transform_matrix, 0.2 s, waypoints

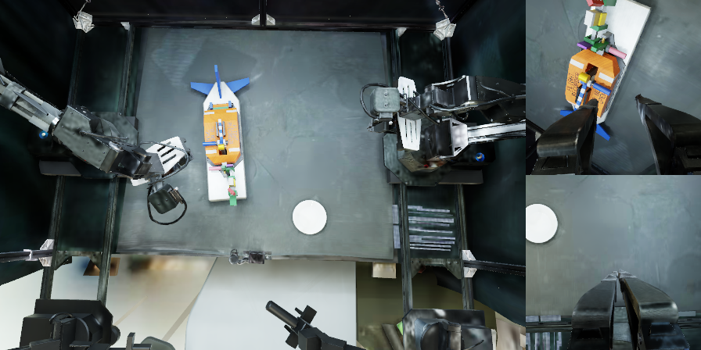R -2 -263 255, -1 48 -88, 100 0 -1, 0. L -82 181 208, 15 -36 -92, -42 82 -39, 37. Camera -248 -16 963, 18 0 -98, 3 -100 0
right matrix: 0.001 1.000 -0.007 -0.002 0.878 0.003 0.478 -0.263 0.478 -0.006 -0.878 0.255; gripper: 0.000
left matrix: -0.897 -0.417 0.149 -0.082 -0.442 0.823 -0.357 0.181 0.026 -0.386 -0.922 0.208; gripper: 0.037

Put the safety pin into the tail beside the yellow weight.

right matrix: 0.009 1.000 -0.005 -0.002 0.878 -0.005 0.479 -0.263 0.478 -0.008 -0.878 0.255
left matrix: -0.551 -0.834 0.027 -0.047 -0.770 0.496 -0.402 0.227 0.322 -0.243 -0.915 0.232; gripper: 0.039
